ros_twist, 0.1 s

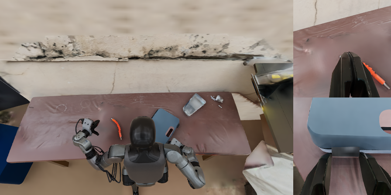R 109 -169 32, 45 64 -62, 82 -58 0, 32. L 221 297 186, 81 -45 -38, -48 -88 2, 0. Camera -175 7 1139, 52 -2 -86, -1 -100 2

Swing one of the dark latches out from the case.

right_twist: {linear: {x: -0.001, y: -0.007, z: 0.008}, angular: {x: -0.54, y: 0.39, z: -0.02}}
right_gripper: {position: 0.000}
left_twist: {linear: {x: 0.000, y: 0.000, z: 0.000}, angular: {x: 0.00, y: 0.00, z: 0.00}}
left_gripper: {position: 0.000}
